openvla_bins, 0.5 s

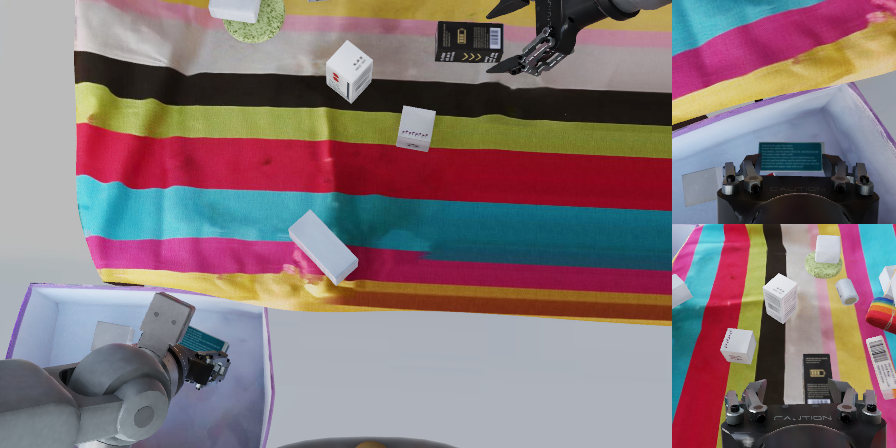R 186 -215 1228, -60 18 78, 4 -97 25, 69. L -173 150 1294, 13 -5 99, 91 39 -10, 65. Camera 1222, 0 -25 -97

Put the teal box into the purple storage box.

138 114 135 128 128 128 177 129 132 151 127 129 131 59
